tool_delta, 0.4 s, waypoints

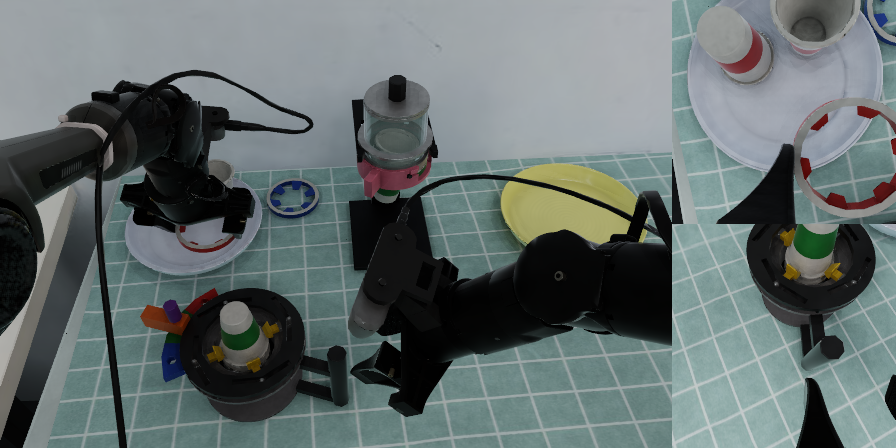R 15 468 275, -60 77 22, 33 -1 94, 45. L -181 498 470, 1 93 36, 99 4 -13, 76. Camera 586, -3 73 68, 100 4 0

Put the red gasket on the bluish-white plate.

R506498499501501498499 L513466544498501494494
